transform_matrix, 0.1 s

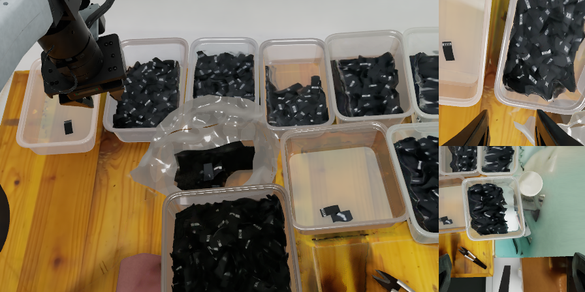R 276 -303 299, 46 3 -89, 3 -100 -1, 98. L 440 236 117, 17 -1 -99, 25 -97 6, 38. Camera -3 -1 703, 52 10 -85, 6 -100 -8
right matrix: 0.889 0.033 0.456 0.276 0.024 -0.999 0.027 -0.303 0.457 -0.013 -0.889 0.299; gripper: 0.098
left matrix: 0.954 0.249 0.165 0.440 0.255 -0.967 -0.014 0.236 0.156 0.055 -0.986 0.117; gripper: 0.038

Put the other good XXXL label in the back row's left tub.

right matrix: 0.889 0.033 0.457 0.276 0.024 -0.999 0.027 -0.303 0.457 -0.013 -0.889 0.300
left matrix: 0.943 0.277 0.183 0.418 0.288 -0.957 -0.036 0.194 0.165 0.086 -0.982 0.142; gripper: 0.039
